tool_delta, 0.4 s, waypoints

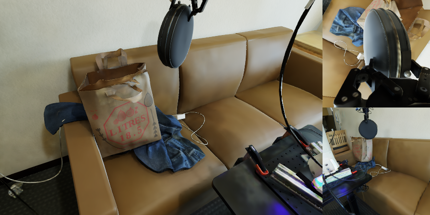R 83 185 734, -30 95 5, -84 -28 46, 75. Camera 802, 4 67 74, 100 -6 0

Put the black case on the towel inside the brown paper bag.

R580600493490500524459
